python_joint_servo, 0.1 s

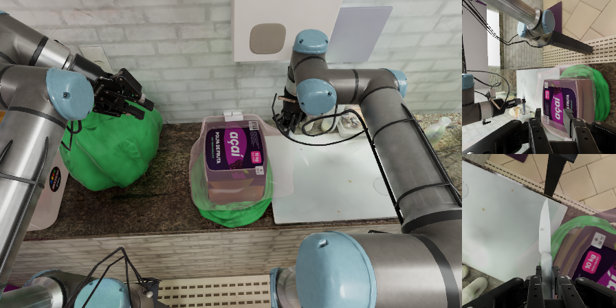R joints 86 -96 100 -94 -90 -28, 453 -208 305, 0 0 -100, -41 91 0, 18. L joints 79 -108 94 -87 -134 -15, 362 181 514, 0 -71 -71, 1 71 -71, 36. Camera -91 -1 981, 56 -2 -83, -5 -100 0
right.servo_j([1.501, -1.676, 1.752, -1.647, -1.574, -0.495])
right.gripper.move(0.018)
left.servo_j([1.372, -1.888, 1.636, -1.512, -2.341, -0.267])
left.gripper.move(0.036)

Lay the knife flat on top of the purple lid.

right.servo_j([1.573, -1.599, 1.690, -1.617, -1.575, -0.421])
right.gripper.move(0.000)
left.servo_j([1.373, -1.887, 1.636, -1.514, -2.341, -0.269])
